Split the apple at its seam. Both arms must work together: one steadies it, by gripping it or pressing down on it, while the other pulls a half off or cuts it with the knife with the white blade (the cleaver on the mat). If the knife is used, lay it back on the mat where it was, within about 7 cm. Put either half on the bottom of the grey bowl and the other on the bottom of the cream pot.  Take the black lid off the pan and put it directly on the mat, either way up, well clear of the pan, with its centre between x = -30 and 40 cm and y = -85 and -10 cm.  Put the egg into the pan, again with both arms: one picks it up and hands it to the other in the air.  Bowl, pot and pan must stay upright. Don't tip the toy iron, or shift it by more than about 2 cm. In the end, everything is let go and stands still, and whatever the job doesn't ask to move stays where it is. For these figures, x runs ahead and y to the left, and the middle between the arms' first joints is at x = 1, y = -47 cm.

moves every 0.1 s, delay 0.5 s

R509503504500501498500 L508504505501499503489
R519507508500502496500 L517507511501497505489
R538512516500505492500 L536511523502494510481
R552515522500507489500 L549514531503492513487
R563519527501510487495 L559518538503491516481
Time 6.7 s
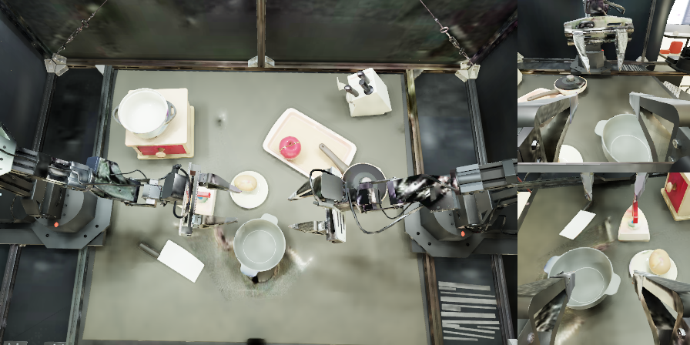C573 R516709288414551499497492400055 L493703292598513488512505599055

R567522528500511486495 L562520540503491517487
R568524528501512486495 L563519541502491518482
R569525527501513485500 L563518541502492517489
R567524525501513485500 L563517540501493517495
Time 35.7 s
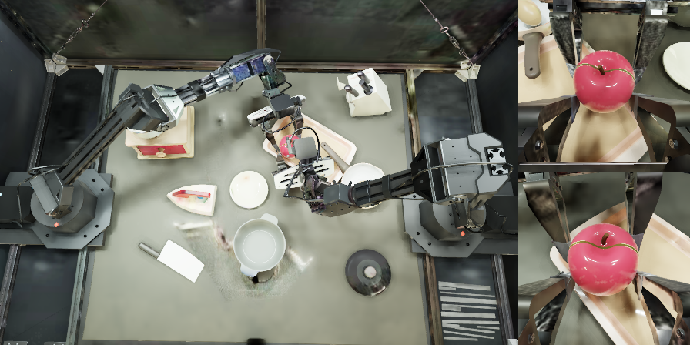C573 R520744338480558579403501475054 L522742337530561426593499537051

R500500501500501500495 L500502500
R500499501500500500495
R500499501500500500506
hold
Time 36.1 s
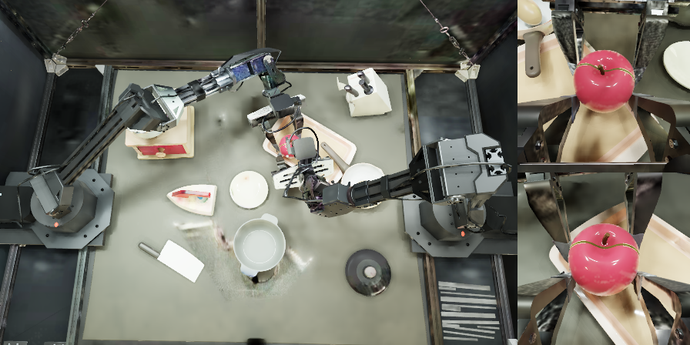C573 R520744338481557580403502475053 L522742337530561426593499537051

hold
L500500499500500500514
L500500499500501500505
R500499500500498500500
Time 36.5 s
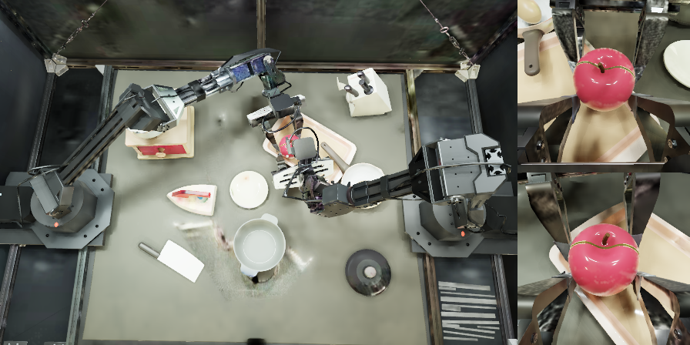C573 R520744338481557580403501476052 L522743337530561426593500537050

R500499501500496500500
R502500501500494500500
R503499501500494501500 L501499499
R503499500500494501500 L501497499
R503499500499494500500 L501497499
R503499499499495500500 L501496500
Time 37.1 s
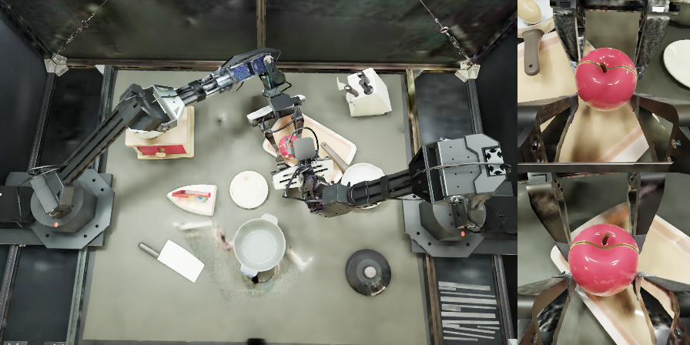C573 R519744338480557579403502474052 L521743337529561426593500537054

R503501498499495500500 L501495500
R505504497499497499500 L501494503
R505505497 L501493504
R505504497 L501493504
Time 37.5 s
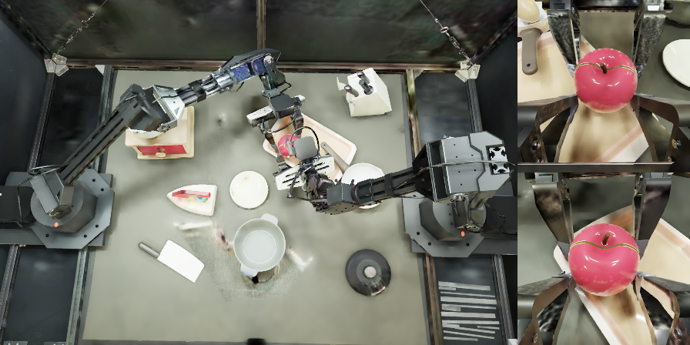C573 R519744339473556578406502467052 L521743337529561426593500536054

R505505497 L500494503
R504505497 L500494502500499499495
R504504498 L500494503500499499495
R503503498 L500494502500499499495
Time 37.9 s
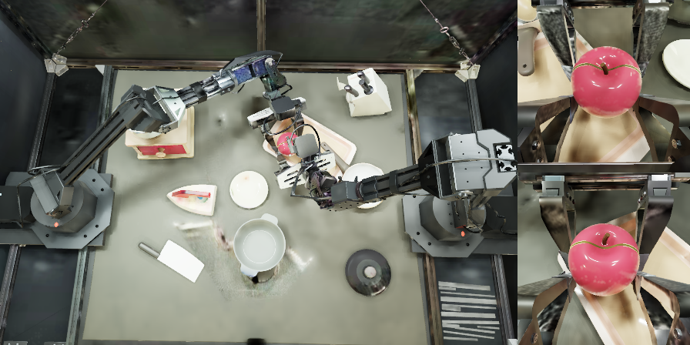C573 R519743339469556577407501463052 L521744336528561426593501536054

R502502499 L500495503
R501502499 L500495502
L500494502
L500495503
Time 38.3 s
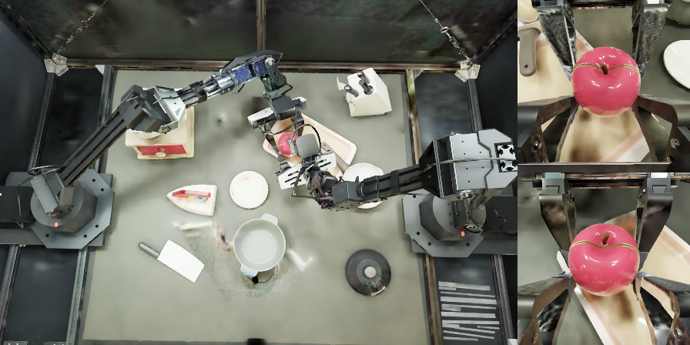C573 R519743339469556577407501462052 L522744336528561426593501537052

L500496502
L500496502
L500497501
L501498500
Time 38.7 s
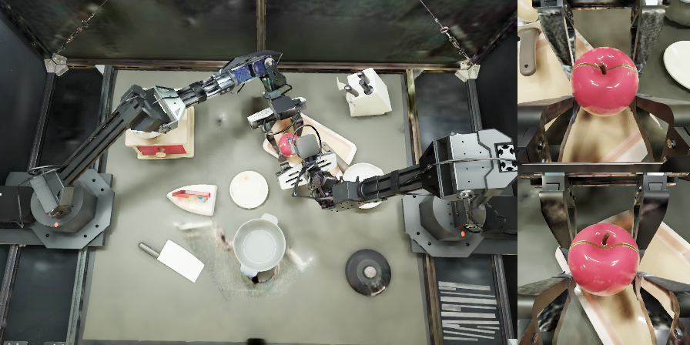C573 R519743339469557577407501462052 L522744336529561426593501537049

hold
L499505500
L498507503
L498507503
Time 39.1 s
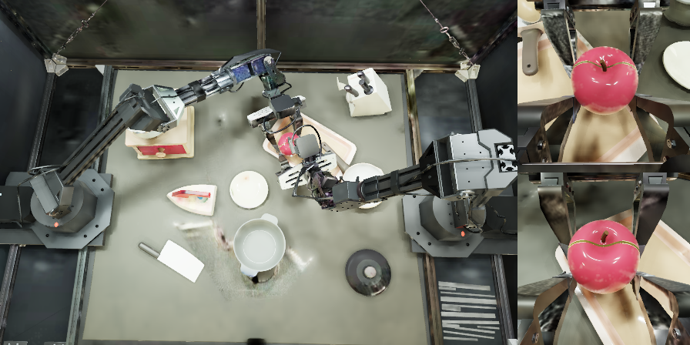C573 R519743339470557577407501462050 L521743337529561426593501537049

L497507503
L498507503
L498506503
L499505502
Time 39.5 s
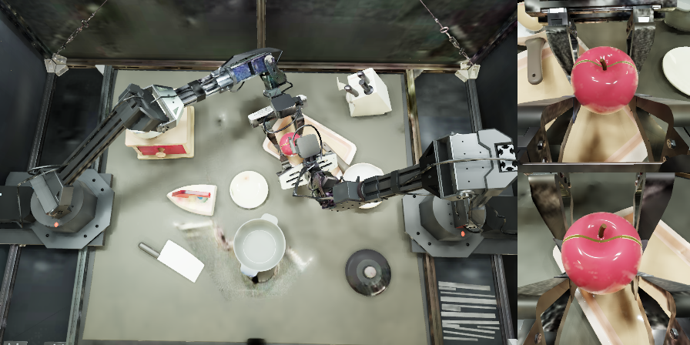C573 R520744339470557577407501463048 L522740336530560426593499537049

L499505502
L499505501
L499503500
hold
hold
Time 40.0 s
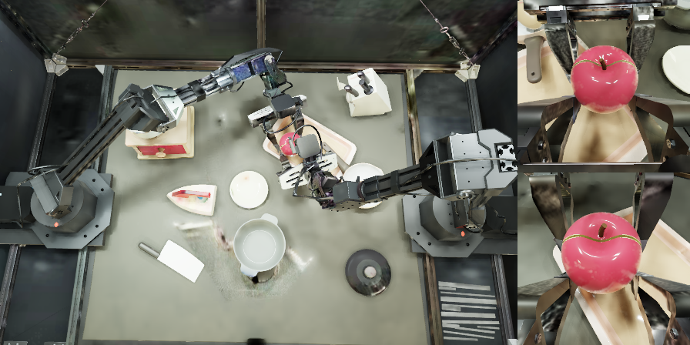C573 R520744339470557577407501463048 L522741336530561426593499537049

hold
R499500499500500500514 L500500499500501500507
R499499499500500500506 L500500500500500500507
L500501500
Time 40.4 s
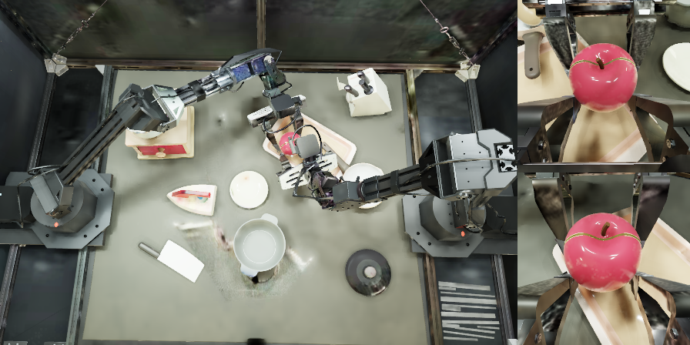C573 R520744339470557577407501463048 L522742337529561426593500537049

R500500499
R500500498 L500501500
R500500498
R500499498
R500500498
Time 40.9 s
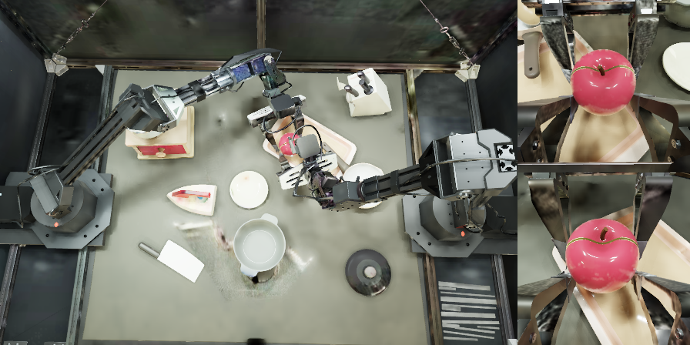C573 R520744339470557577407501463053 L522742337529561426593500537054

R499500498
R499499498
hold
hold
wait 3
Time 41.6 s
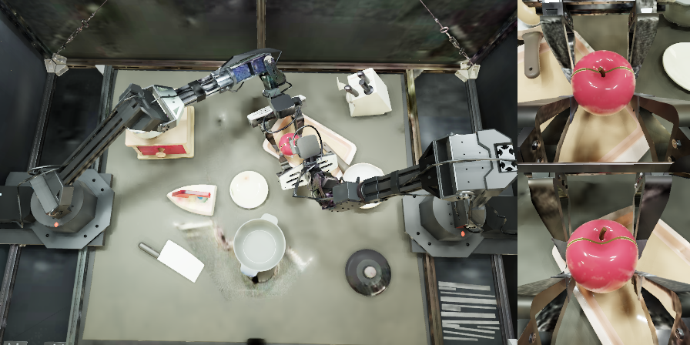C573 R520744339470557577407501463053 L522742337529561426593500537054

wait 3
R500498500
R500498500
R500498500
R499497500
R500497500
R500497500500500501495 L500500500500500500495
R499497500500500501495 L500500500500500500495
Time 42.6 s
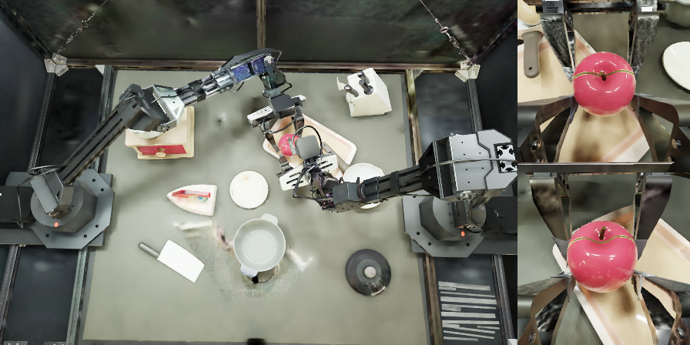C573 R520744338471557577407502463053 L522742337529561426593500537054

R499498501500500501495 L500500500500500500495
hold
hold
L500500500500500500506
